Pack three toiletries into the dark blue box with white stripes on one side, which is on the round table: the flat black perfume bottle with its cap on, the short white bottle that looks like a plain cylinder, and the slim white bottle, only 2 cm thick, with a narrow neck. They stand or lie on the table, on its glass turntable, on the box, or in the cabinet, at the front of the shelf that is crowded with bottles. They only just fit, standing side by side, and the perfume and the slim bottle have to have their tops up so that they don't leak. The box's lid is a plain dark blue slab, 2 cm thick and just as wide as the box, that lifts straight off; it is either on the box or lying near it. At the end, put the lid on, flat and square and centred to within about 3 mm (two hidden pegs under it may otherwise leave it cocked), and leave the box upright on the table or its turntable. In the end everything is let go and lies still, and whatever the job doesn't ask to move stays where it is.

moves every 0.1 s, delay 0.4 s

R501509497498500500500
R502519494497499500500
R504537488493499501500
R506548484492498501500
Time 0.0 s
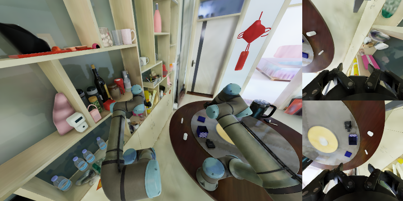C533 R620638413507586550401499515087 L471638435505587548401498515088

R508562479489498501500
R508569477488497501500
R508573476487498501500
R508573476487498501500
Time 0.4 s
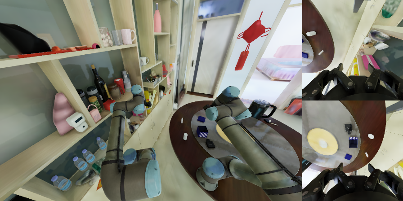C533 R620646410506589545401499514087 L471638435505587548401498515088

R509573476486498501500
R509573476486497502500
R509573476486497502500
R508573476487497501500
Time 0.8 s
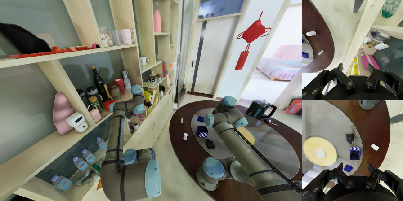C533 R623671401504595531401500512087 L471638435505587548401498515088

R507567478488498501500
R507561480489498501500
R506545485492499501500
R504534489494499501500
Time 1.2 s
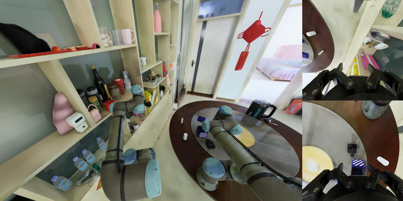C533 R627698393501599514400500508087 L471638435505587548401498515088

R502516495
R501507498
hold
hold
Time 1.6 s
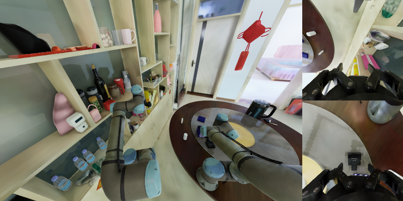C533 R629718386500600502400500506087 L471638435505587548401498515088

hold
R500507501
R500514501
R500523501
R500526501
R500526500
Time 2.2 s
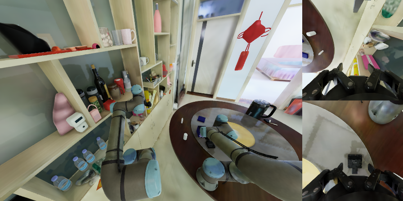C533 R629721385500600500400500506087 L471638435505587548401498515088

R499523500
R499516499
R499512500
R500506500
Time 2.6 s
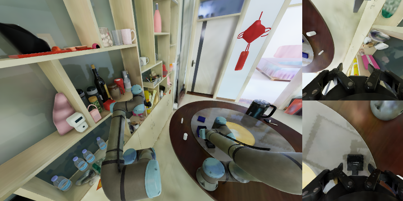C533 R629728386500600500400500506087 L471638435505587548401498515088

R500504500
hold
hold
hold
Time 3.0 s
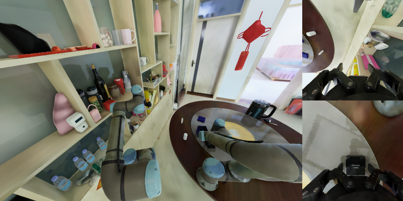C533 R629734386500600500400500506087 L471638435505587548401498515088

hold
R500500499500500499461
R500500499500500499461
R500499500500500499463
R500499500500500500479
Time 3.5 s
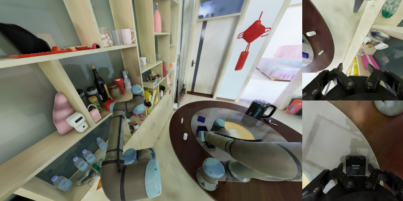C533 R629734386500600500400500506087 L471638435505587548401498515088

R500493500500501500485
R500486500500502500485
R501486500500510500485
R502492498500517500490
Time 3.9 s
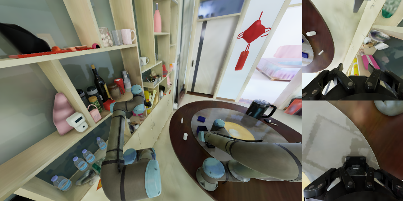C533 R629734386500600500400500506064 L471638435505587548401498515088

R503497496500527500490
R503498496501532500490
R503498495501535500490
R504499495500536500490
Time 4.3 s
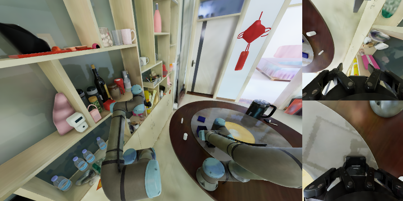C533 R629731385500600499401500513064 L471638435505587548401498515088

R504499495500536500490
R504499495500536500490
R503499495500532500490
R503500495500529500490
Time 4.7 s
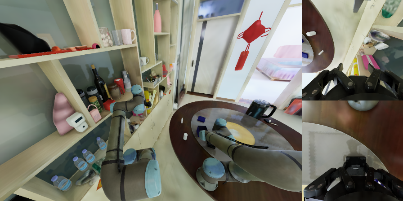C533 R630730383500600500413500550064 L471638435505587548401498515088

R501505497500520500490
R501509498500512500490
R500511499500504500490
R500510500
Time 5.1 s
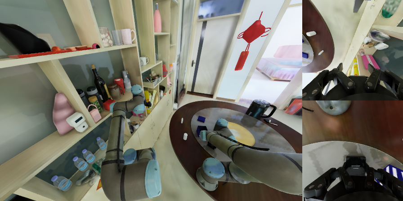C533 R632730382500600500442500582064 L471638435505587548401498515088

R500505500
R500502500
hold
hold
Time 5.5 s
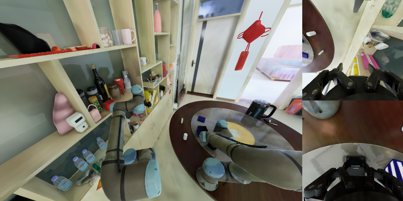C533 R632733381500600500455500589064 L471638435505587548401498515088

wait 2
R500500501500500500514
R500500500500500500514
R500500500500500500514
R500499501500500500506
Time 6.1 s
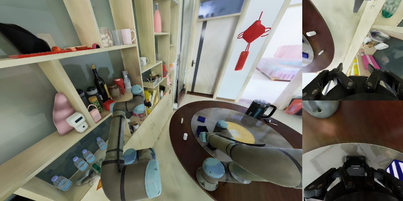C533 R632734381500600500455500589064 L471638435505587548401498515088

R502499502497500505500
R505498503495500511500
R509496505490500520500
R512495505487500526500
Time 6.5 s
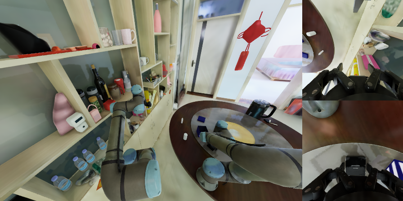C533 R632734381500600500455500589078 L471638435505587548401498515088

R514493507484500531500
R515493507484500533500
R514493508484500532500
R514494507485500531500
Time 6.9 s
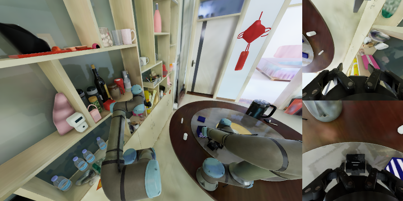C533 R634733382484598492455500589078 L471638435505587548401498515088

R510497505488500524500
R507500503491500518500
R501504500495500509500
R498507499498500504500
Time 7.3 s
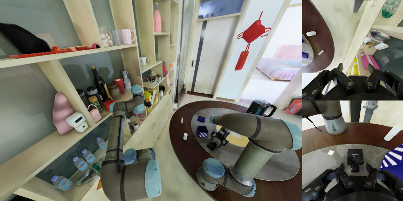C533 R639730384447580473455500589078 L471638435505587548401498515088

R497506499
R498504500
hold
hold
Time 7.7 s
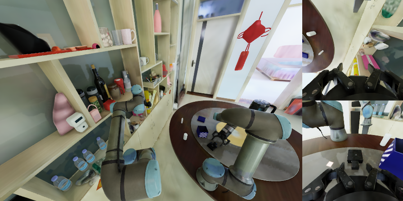C533 R641730385432565465455500589078 L471638435505587548401498515088

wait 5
R500500500500500500460
R500499500500500500460
R500499500500500500460
R500499499500500500460
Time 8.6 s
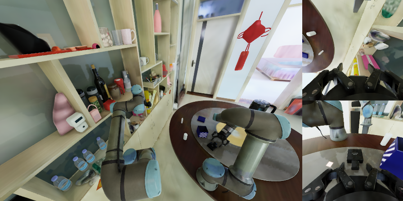C533 R640732385432564465455500589078 L471638435505587548401498515088

R500499500500500500467
R500499500500500500477
R500499500500500500486
R500499500500500500486
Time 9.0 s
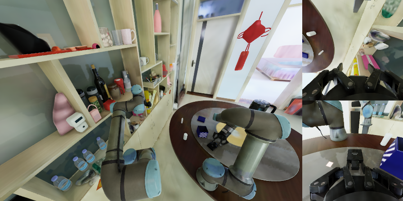C533 R640732385432564465455500589041 L471638435505587548401498515088

R500492500500500500486
R501486500
R501476501
R500471502501501498490
R499456505501502494490
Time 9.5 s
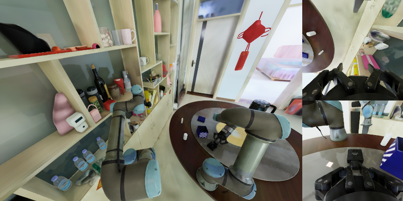C533 R640731385432564465455500589027 L471638435505587548401498515088

R497446508502503489490
R496435511502504485490
R495432512503505483490
R494434516504507478490
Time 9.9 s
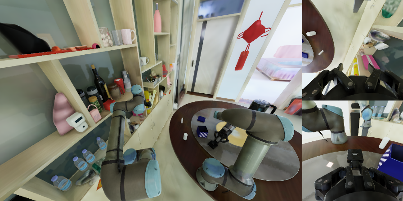C533 R640723385432565466455501589027 L471638435505587548401498515088

R492439520505509473490
R491456523505510467490
R490469524505510466490
R490486524506510465490
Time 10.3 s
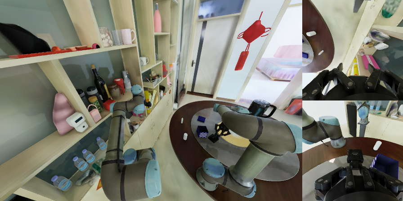C533 R639703388442575470460505591027 L471638435505587548401498515088

R490492525506511466490
R491498524506511466490
R491499524505511466490
R490501524506510466490
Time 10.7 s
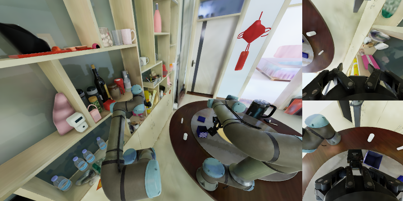C533 R635685397476595481476513596027 L471638435505587548401498515088

R490503525506510466490
R490506523506510467490
R491509522505510467490
R493510518504508474490
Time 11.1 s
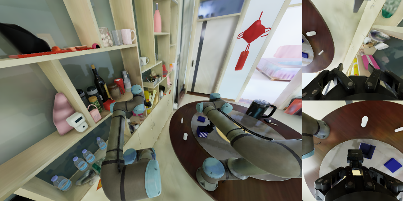C533 R631684406516598489495512599027 L471638435505587548401498515088

R495509514503506479490
R498505507502503490490
R499503503501501495490
hold
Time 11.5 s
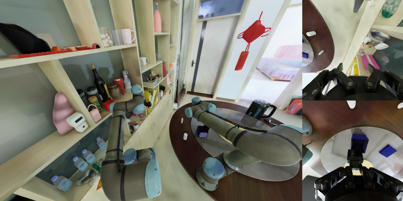C533 R628687414553584491511504599027 L471638435505587548401498515088

hold
hold
hold
R500505502
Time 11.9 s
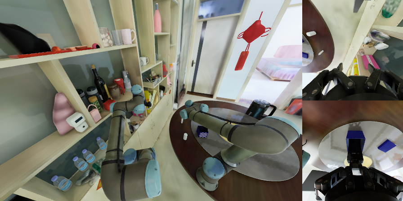C533 R627689417564576490515500599027 L471638435505587548401498515088

R500510503
R500515502
R501516500
R501516500
R500516500
R500520500
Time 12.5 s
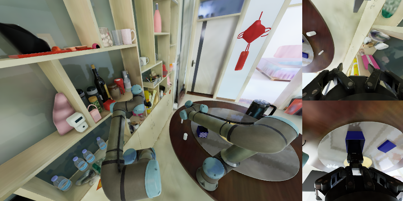C533 R627691417564576491515499599027 L471638435505587548401498515088

R500526500
R500531500
R500533500
R502527499
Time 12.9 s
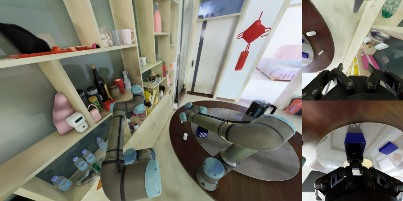C533 R627696417564576491515499599027 L471638435505587548401498515088

R503521499
R504515498
R504515498
R503513498
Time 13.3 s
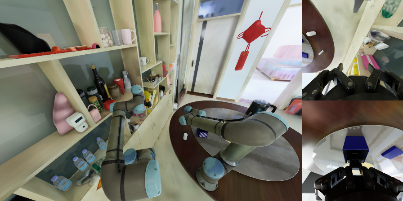C533 R627707417564576491515499599027 L471638435505587548401498515088

R502512499
R501507500
R501503500
hold
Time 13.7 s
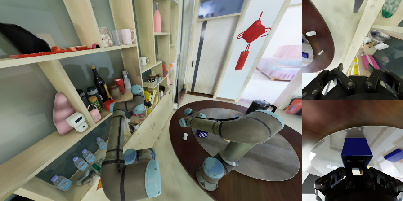C533 R628713417564576491515499599027 L471638435505587548401498515088

hold
R500500500500499500514
hold
hold
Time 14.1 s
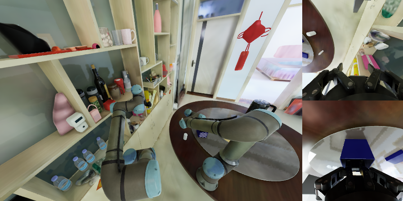C533 R628715417564576491515499599027 L471638435505587548401498515088

R500500500500500500496
R495494501500500500490
R489487501500500500490
R486478502
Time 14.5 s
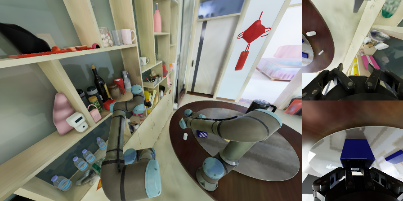C533 R628715417564576491515499599038 L471638435505587548401498515088

R486475502
R476474501501500506500
R464476498502501511500
R447491494503501521500
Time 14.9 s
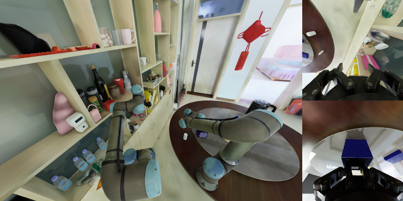C533 R626712417564576491514500599031 L471638435505587548401498515088

R436505492504501526500
R429516491505500531500
R429516490505500530500
R436514491504500527500
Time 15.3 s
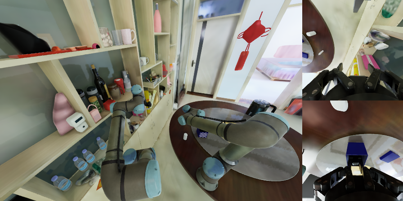C533 R616704417557582492515499599031 L471638435505587548401498515088

R441512491503500525500
R456509494502501519500
R467507495502501515500
R483503498501500507500
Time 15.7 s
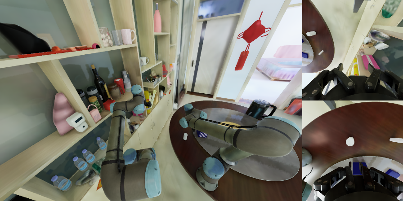C533 R592708413524597497516499599031 L471638435505587548401498515088

R493502498501500503500
R499500500
hold
hold
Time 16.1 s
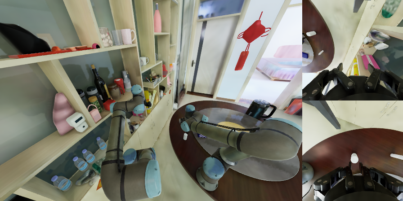C533 R577712411501600500517500599031 L471638435505587548401498515088

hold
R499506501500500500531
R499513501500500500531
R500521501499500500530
